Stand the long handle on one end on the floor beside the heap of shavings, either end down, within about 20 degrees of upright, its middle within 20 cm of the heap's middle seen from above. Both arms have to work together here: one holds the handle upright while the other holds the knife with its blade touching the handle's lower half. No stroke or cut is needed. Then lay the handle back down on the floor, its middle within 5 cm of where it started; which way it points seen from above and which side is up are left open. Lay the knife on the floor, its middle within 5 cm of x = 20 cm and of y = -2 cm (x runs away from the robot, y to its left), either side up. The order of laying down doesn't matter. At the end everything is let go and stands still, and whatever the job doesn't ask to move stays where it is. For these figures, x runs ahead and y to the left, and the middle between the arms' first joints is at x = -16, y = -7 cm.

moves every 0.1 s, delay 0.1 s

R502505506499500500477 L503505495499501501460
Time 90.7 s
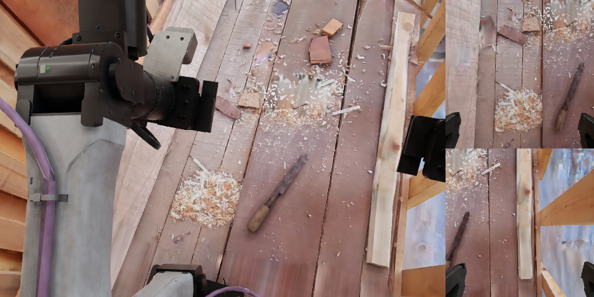C565 R560607290514588544596499471090 L471607315514588545597498474090

R503510512497500501477 L506510490497503501460
R506521521494500502487 L511520482495505503466
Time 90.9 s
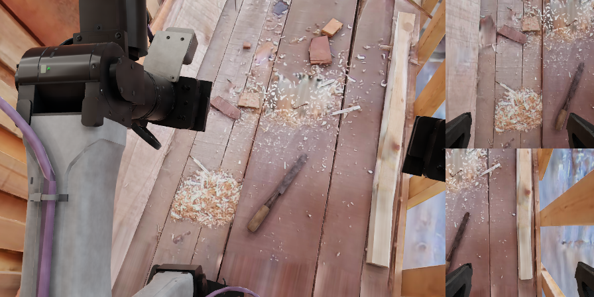C565 R560607290514588544596499471074 L472608315514589544596498473062

R508529528492500503500 L514525476495506504487
R509530530492500502500 L515526474495506504493
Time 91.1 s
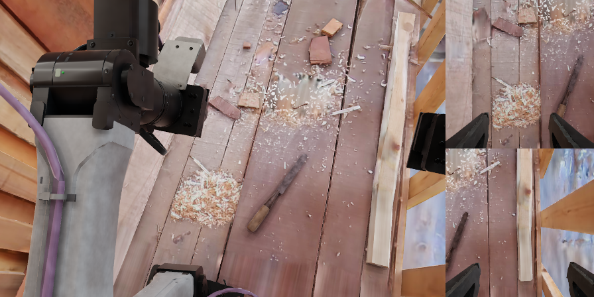C565 R561610293513590541596499472067 L474612312514590540595498470042

R509531530493501502500 L514527475495505504500
R509530529494501501500 L514529478495505504500
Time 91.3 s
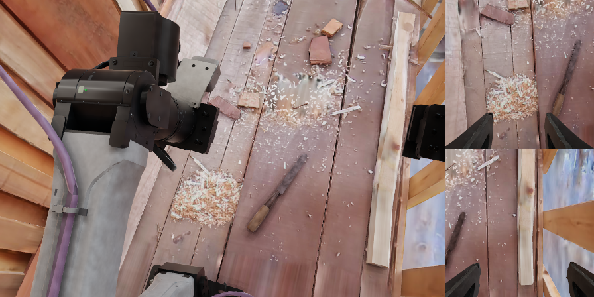C565 R563616298511593536596500473067 L477617307514592536594499465039

R508529527494501501500 L513530479495504504500
R508531526493501501500 L513531480495504504500
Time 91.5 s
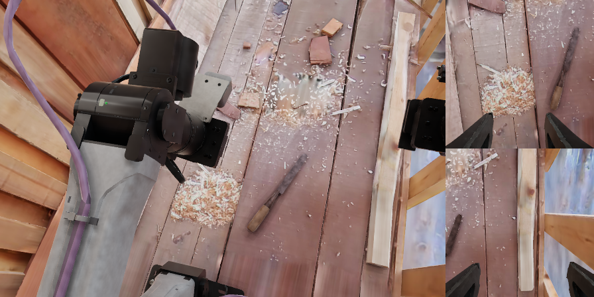C565 R564622302510594532596500473067 L480622303514594531592500461039

R508532525493501502500 L513531482496504504500
R508530524494501501500 L513531483496503503500
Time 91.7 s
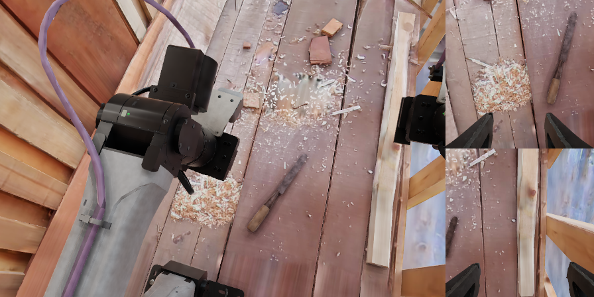C565 R565626305508595529596500473067 L482626300513595528591500458039

R507530523494501501500 L514533484496503503500
R506531522494501501500 L514533485496503503500
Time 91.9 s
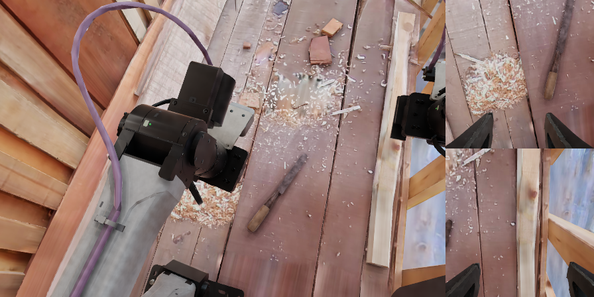C565 R566633309507597524596500473067 L485633296512597523589500454039

R506531520494501501500 L514533486496503503500
R506534518494501501500 L514533487497503503500
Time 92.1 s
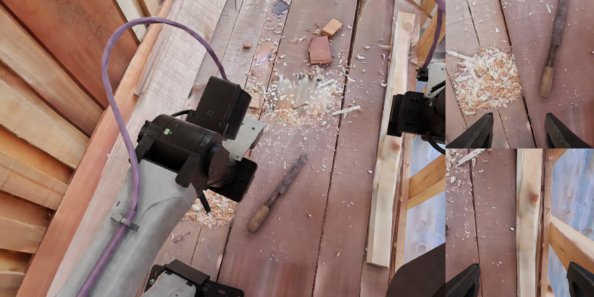C565 R567639313506598520596500473067 L488639293511598519587500451039

R506535517494501501500 L514535488496503503500
R505533517494501501500 L514536488496502503500
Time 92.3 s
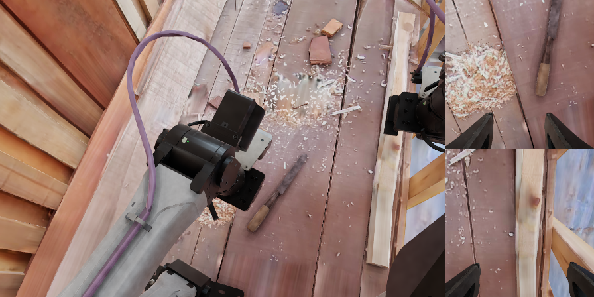C565 R568645315505599517596500473067 L490645290510598516585500448039

R504533516494501501500 L513536490496502503500
R503530513494501501500 L512532492497502503500
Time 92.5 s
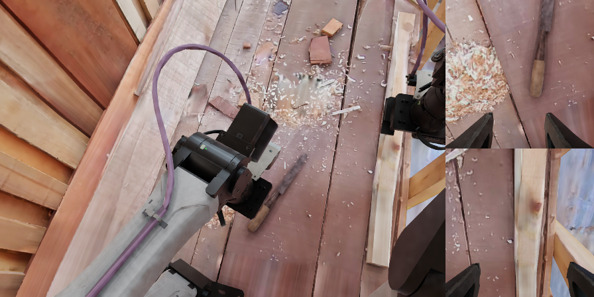C565 R569651318504599513596500473067 L492651288509599513583500445039

R502526510495500501500 L511527495497501502500
R502521507495500501500 L509523496498500502500
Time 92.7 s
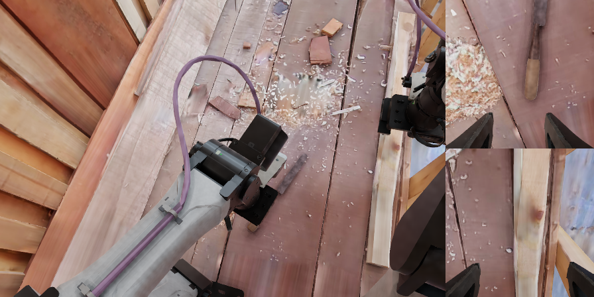C565 R570656320503599511596500473067 L494656286507599510582500443039

R501517506496500501500 L507519496498500502500
R500514505497500500500 L505516495
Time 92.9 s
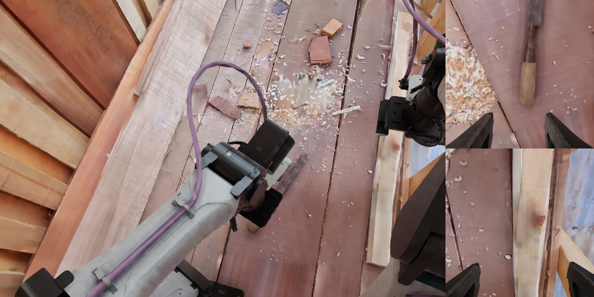C565 R570659321502600509596500473067 L496659286507599509581500442039

R500512503497500500500 L503513496498500502500
R499511502497500500500 L501511496
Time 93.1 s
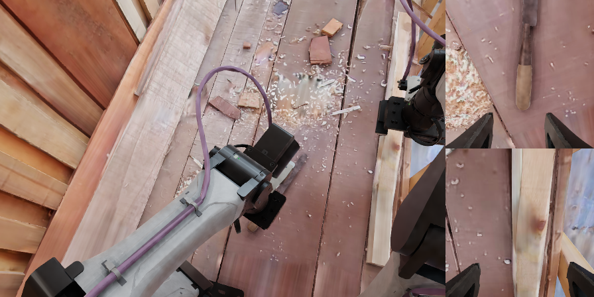C565 R570661322502600509596500473067 L497661285507599508581500441039

R499512501496500501500 L500511496
R499512501496500501500 L500511495498500502500
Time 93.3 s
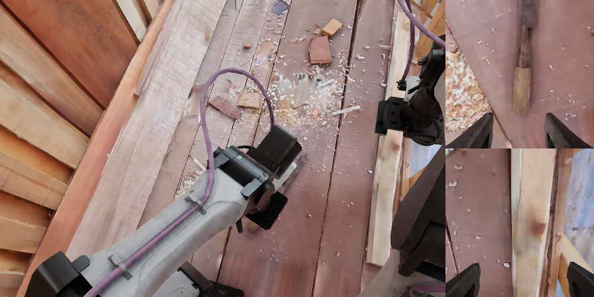C565 R571662322502600508596500473067 L498663285507599508581500441039

R499512501496500501500 L500511494498500503500
R499510501496500501500 L500510494498500503500
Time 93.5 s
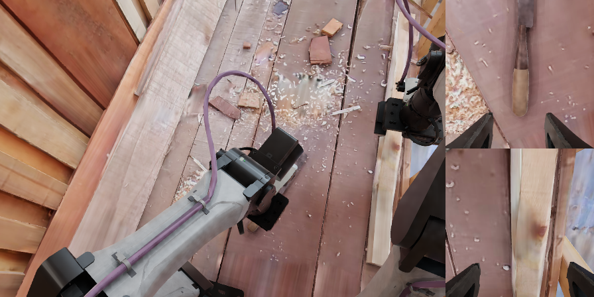C565 R571664322502600507596500473067 L499664285507599508580499441039

R498506501497500500500 L498507495498500502500
R498504500 L496505496
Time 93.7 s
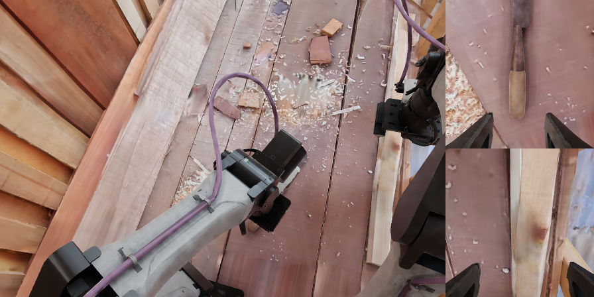C565 R571665323502600507596500473067 L499665285506600508580499440039

R497503499 L496504496
R498503498497501501500 L496503496498499502500
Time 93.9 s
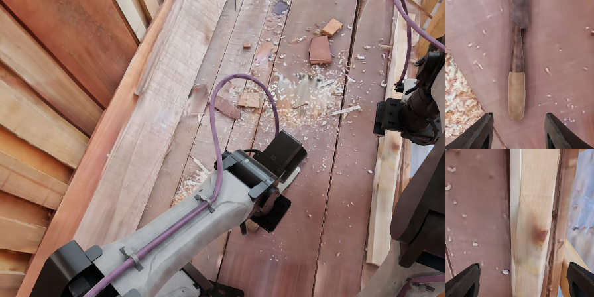C565 R571665323502600507596500473067 L500665285507599508580499440039

R498503498497501501500 L495503495498499502500
R498503497497501501500 L495503495498499502500
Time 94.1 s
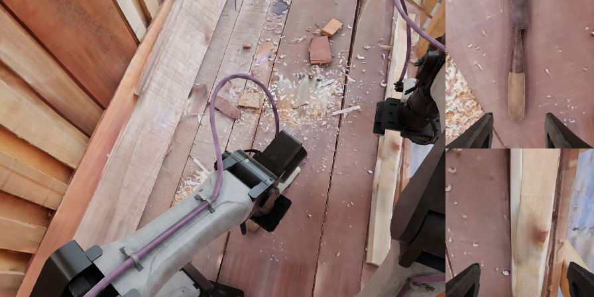C565 R571665323502600507596500473067 L500666285507599508580499440039

R497503496497500501500 L495503495498499502500
R497501496 L496502497
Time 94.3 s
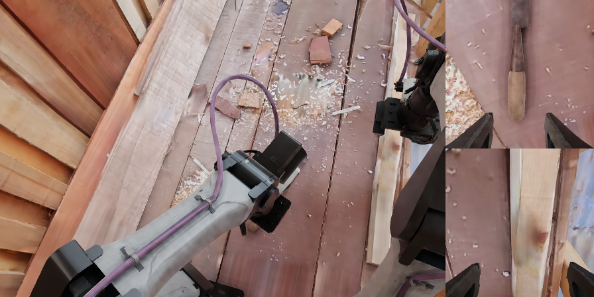C565 R571666323502600506596500473067 L499666285506600507580499440039

R499500498 L498501498
L498501499
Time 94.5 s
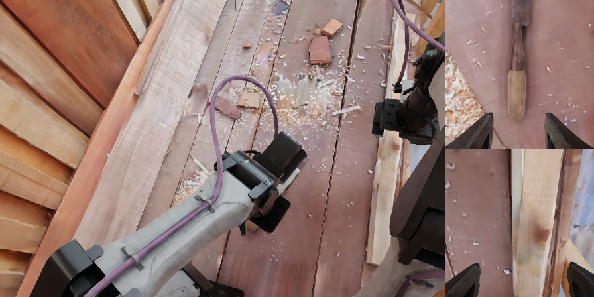C565 R570666323501600505596500473067 L499666284506600507580499440039

hold
hold
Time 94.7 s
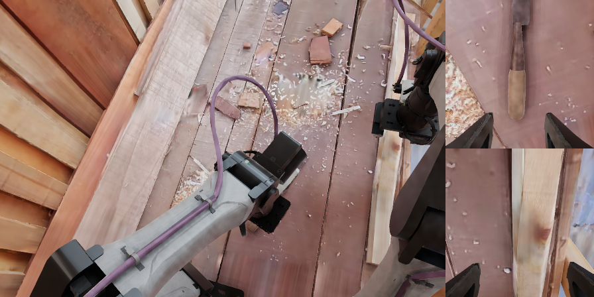C565 R570666323501600504596500473067 L499666284506600507580499440039

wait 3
R505513498499500500500 L499512501497501503500
R510525495497501501500 L498523502493502505500
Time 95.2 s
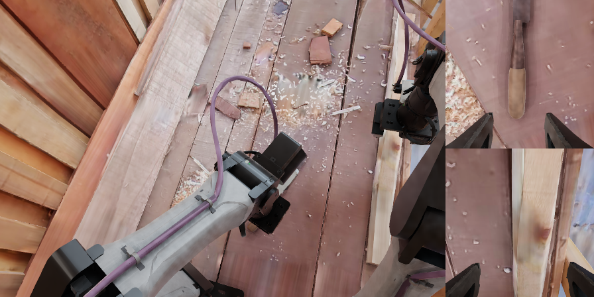C565 R570666323501600504596500473067 L499667284505600506580500440039

R510535495497501501500 L498531503494502505500
R508539495 L500532504497502502500
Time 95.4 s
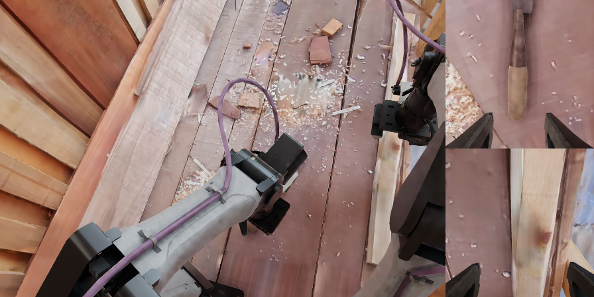C565 R570668323501600503596500473067 L498669283501600502580500440039

R506534496 L503525505
R503527499 L505520508502502497500
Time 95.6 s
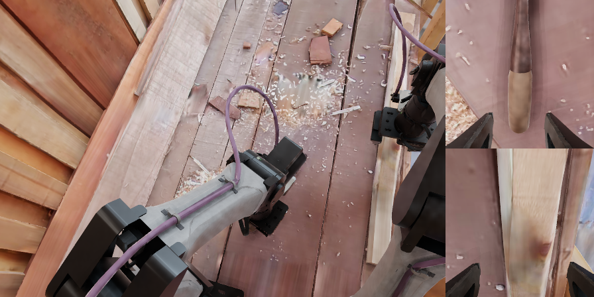C565 R572674322500600500596500471067 L497675282497600498580501440039

R503521500 L507516509503502497500
R503519500 L506514509503501497500
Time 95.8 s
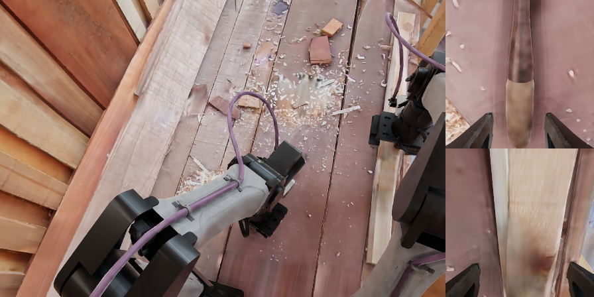C565 R572679322500600500596500471067 L497680282497600497580501440039

R502517499 L506512507502501497500
R502517498 L505510506502501497500
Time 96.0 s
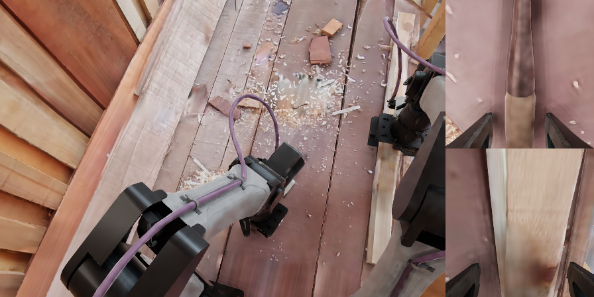C565 R572681322500600501596500471067 L497682283497600498580501440039

R501513496 L504507505502501498500
R501512496 L503507504
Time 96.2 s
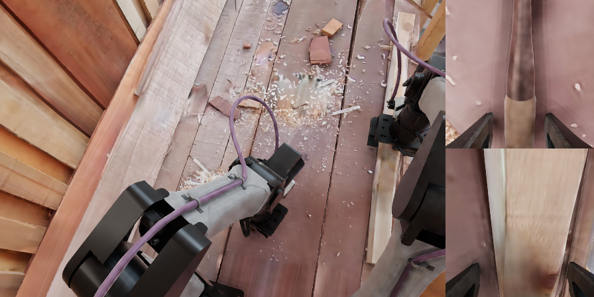C565 R572682322500600501596500471067 L497682283497600498580501440039

R501512495499498500460 L503507504501501498462
R501512495499499500460 L503507504501501498462
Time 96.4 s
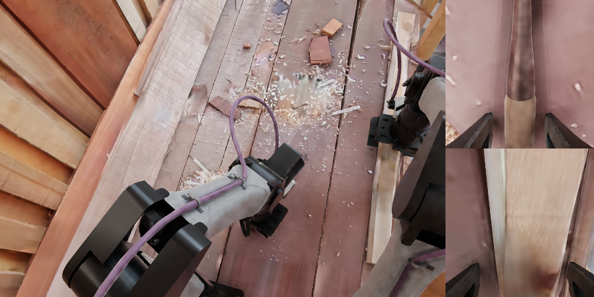C565 R572682322500600502596500471058 L497682283498600498580501440029

R501512494499499499460 L503507503501501498481
R503512494499499499460 L502507503501501498481
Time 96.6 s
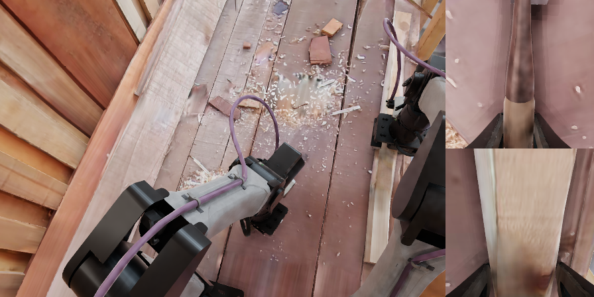C565 R572682323499600502596501471050 L497682283498600498580501440020

R502512494498499499460 L502507503501501498481
R502507494499499499490 L502504503
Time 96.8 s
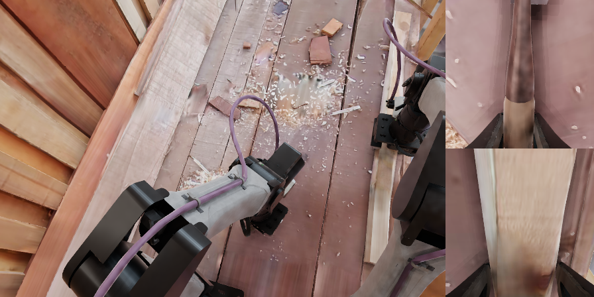C565 R572682323499600502596501471050 L497682283498600498580501440020

R502503494 L502500503
R501489494502499498490 L502491503
R500475494504499497490 L502482503
R494463496507498496490 L502476504
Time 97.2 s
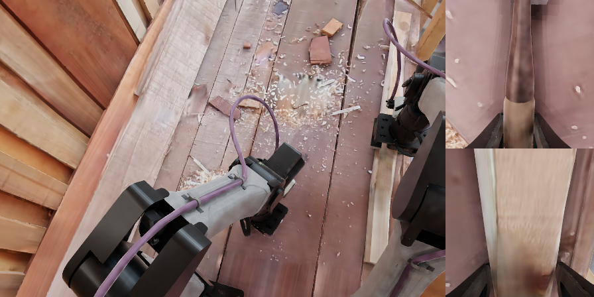C565 R572682323500600503596501471050 L497682283498600498580501440020

R488450499510497496490 L503472506502501498490
R484438505513496495490 L503472508502501497490
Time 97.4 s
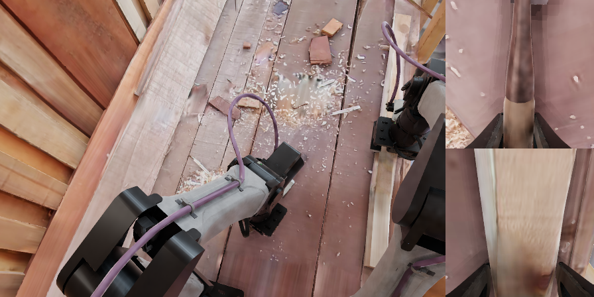C565 R571681320500600502596500471050 L497680283497600498580501440020

R487443509513496496490 L503478507
R482445510514496496490 L500481506
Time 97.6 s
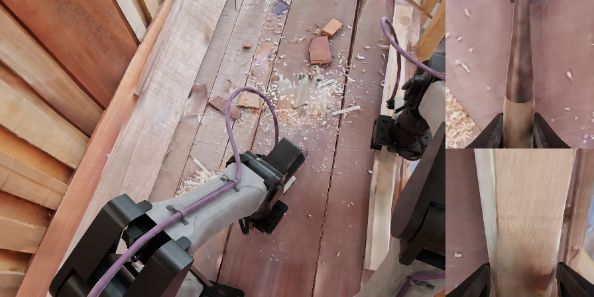C565 R569674320503600507596499473050 L497677283498600499580501440020

R477450505514496497490 L499482506501502498490
R472448503514495498490 L498481508502502498490
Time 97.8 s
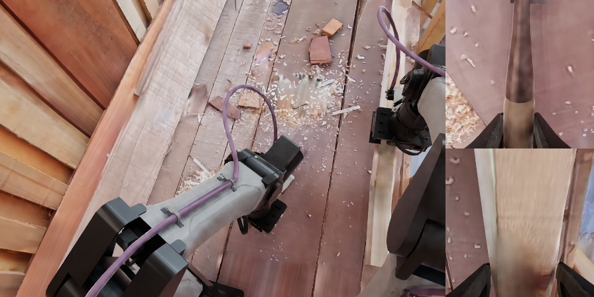C565 R568669322504599511597499475050 L496676283497600498580501440020

R478453506514497498490 L501483508502502497490
R479449510517496497490 L499483509502502497490
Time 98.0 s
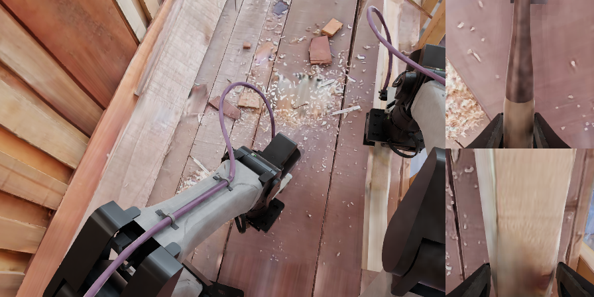C565 R563664320505599514598498478050 L495674283497600497580501440020

R477450508518496498490 L497483509502503497490
R471447507519495498490 L494482511503503497490
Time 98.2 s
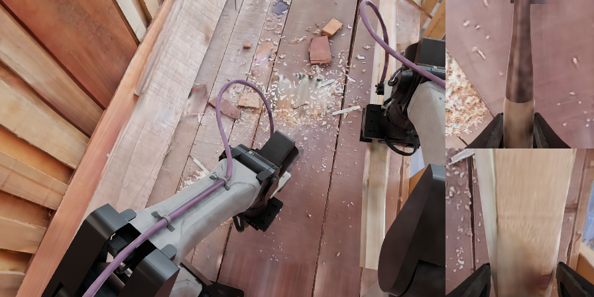C565 R560660320506598519598498480050 L494673284497600497580501440020

R476452509518496498490 L498484510503503497490
R476450511520496498490 L496485510503503497490
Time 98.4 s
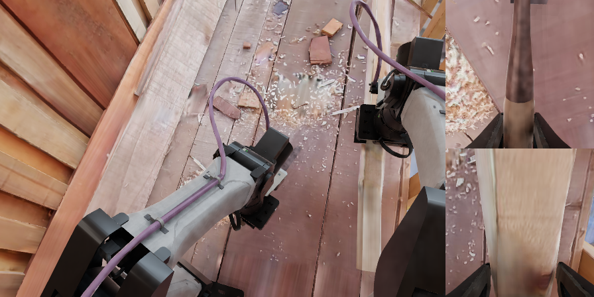C565 R556655320506597524598498483050 L492672284497600497580501440020

R475450510522495499490 L493486511503503497490
R472448509523494499490 L490485513503503497490
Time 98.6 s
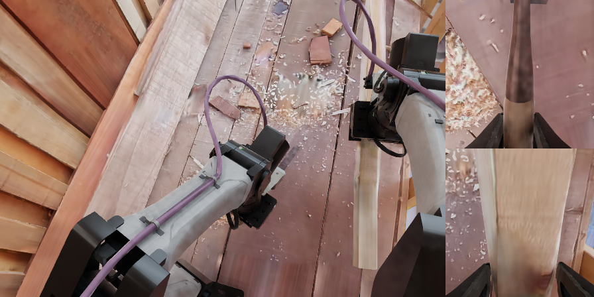C565 R553651320507595529599497485050 L491671285497600497580501440020

R469442510525492499490 L488486514503504497490
R468439513527492500490 L487488513503504497490
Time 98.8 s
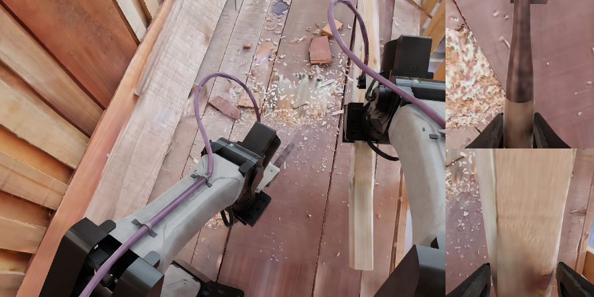C565 R550648319507594533599497487050 L489670286497600497580500440020

R471442513527492500490 L488489513503505497490
R469443512527492501490 L487489514503505497490
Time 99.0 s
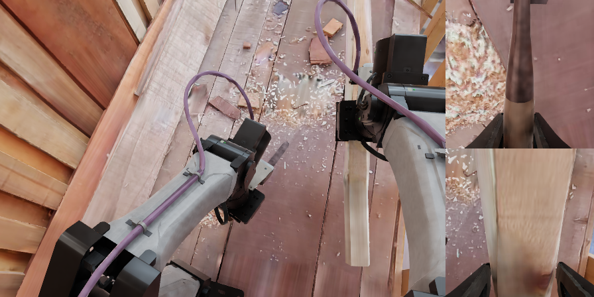C565 R544641320506590543600497492050 L485670287497600497580500440020

R468442512528491502490 L485490514503505497490
R471445512527491502490 L487491513503505497490
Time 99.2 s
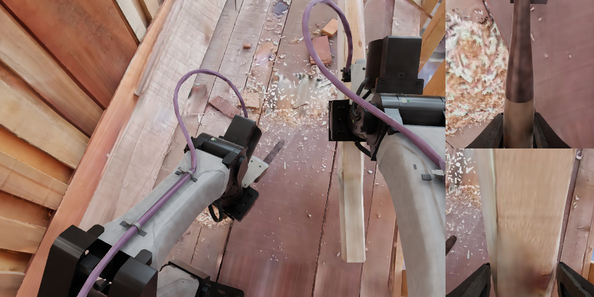C565 R540636319505587549600497496050 L483670288498600496580500440020

R470442512529490503490 L486491513504505498490
R469439512531489503490 L485491514504506498490
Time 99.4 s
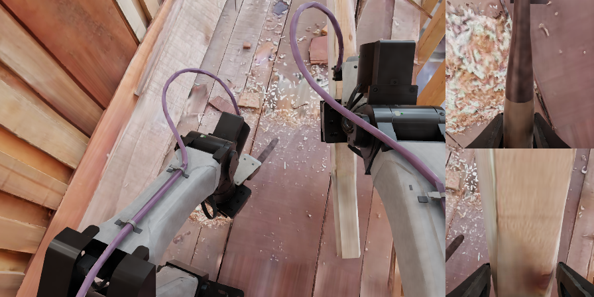C565 R536632319502583556600498500050 L479670289498600496580499440020

R473444512528490503490 L488491513504505498490
R469440512530488504490 L487492513504505498490
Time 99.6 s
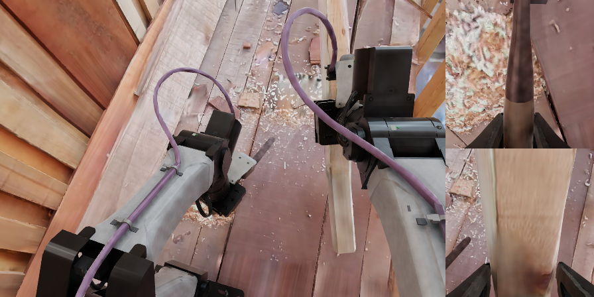C565 R532628319499579562600498504050 L477669290498600496579499439020

R467438512533487505490 L486492513504505498490
R463437510535484506490 L484492514504505498490
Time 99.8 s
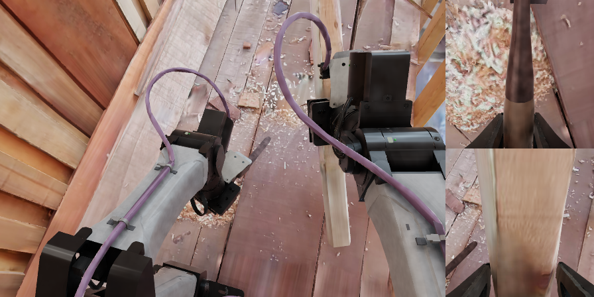C565 R529625319495574567600499508050 L474669291498600496579499439020

R460435509537483507490 L485492515504505498490
R461433510539482508490 L488491515504505498490
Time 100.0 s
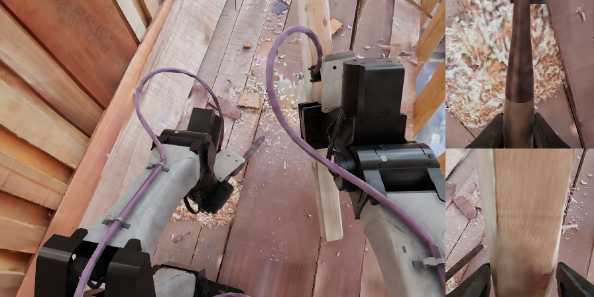C565 R525623319491570571599500512050 L472669291498600496579499439020

R461434509540481508490 L491491515504505498490
R462436508540481509490 L495492514504505498490
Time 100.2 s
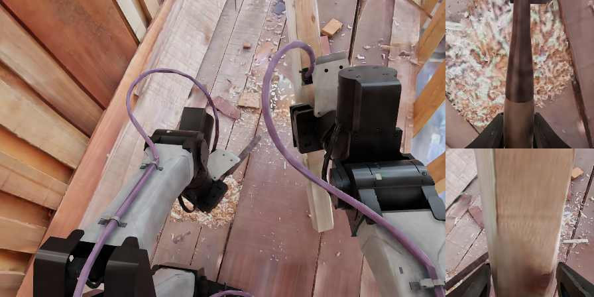C565 R520620319482560578598503520050 L469669292499600497578499438020

R463436506540481510490 L498493512503504499490
R470437506536484508490 L500494510503503499490
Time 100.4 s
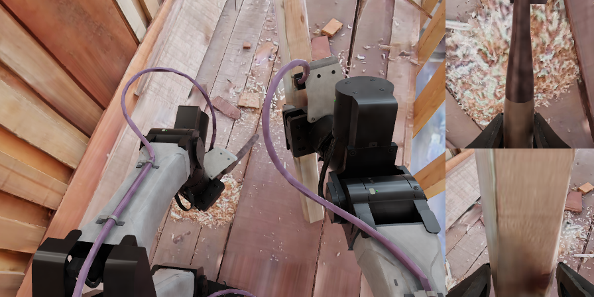C565 R515619319475552582596504527050 L468669293499600497578499437020

R473436504535485508490 L501493510503502499490
R474436502535485509490 L501493510504502499490
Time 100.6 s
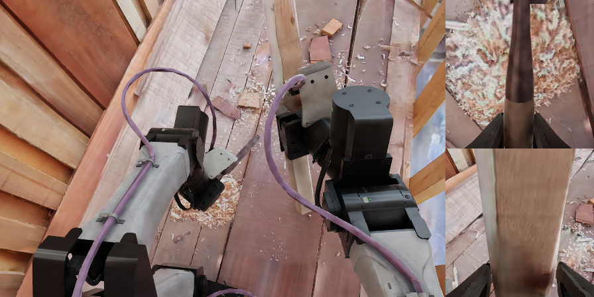C565 R512618320468545584594505533050 L468669293499600497577499436020

R475439499534485509490 L501493510504502498490
R478441497530488508490 L501493510504502498490
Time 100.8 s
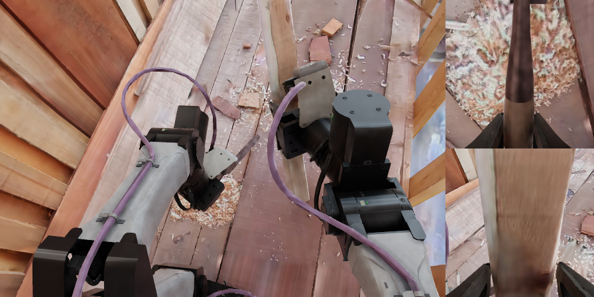C565 R510617320463538585593505538050 L468669293499600497577499436020

R480441497529489508490 L501493510503501499490
R481441496529489508490 L502495507
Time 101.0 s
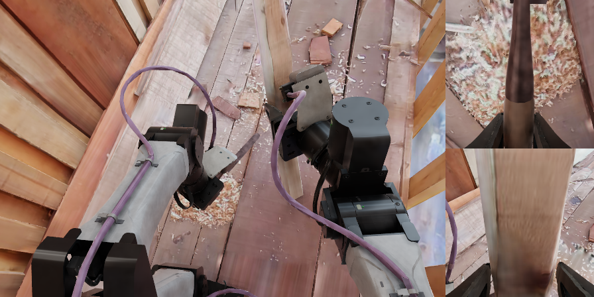C565 R508617320460534585591506541050 L467669294499600497576499435020

R481444495528488508490 L502497503
R482447494527489507490
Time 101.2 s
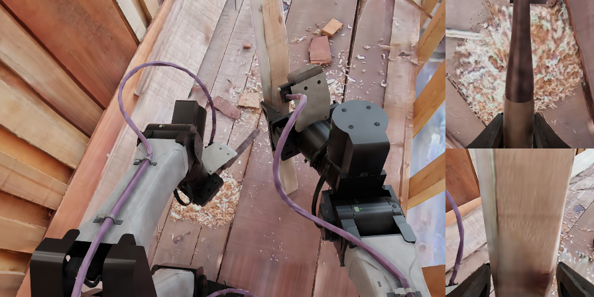C565 R506616320456528585589506544050 L467667296499600500576501435020

R484448495526490507490
R485451495524491506490
